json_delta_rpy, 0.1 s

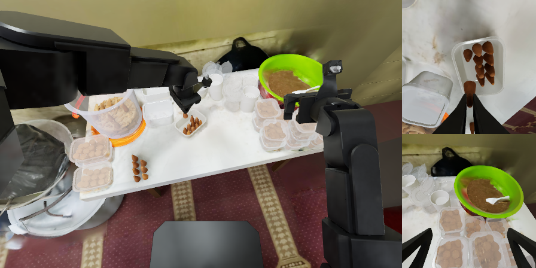R 548 -258 249, 85 -6 -52, 1 -99 12, 99. L 620 85 102, -4 6 -100, -81 -59 0, 8. Base. Camera 218 25 623, 50 0 -87, 0 -100 0

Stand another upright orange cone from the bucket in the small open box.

{"left": {"position": {"x": -1.0, "y": -0.3, "z": -2.1}, "rotation": {"roll": 0.0, "pitch": 0.0, "yaw": 0.2}, "grip": 0.03}}
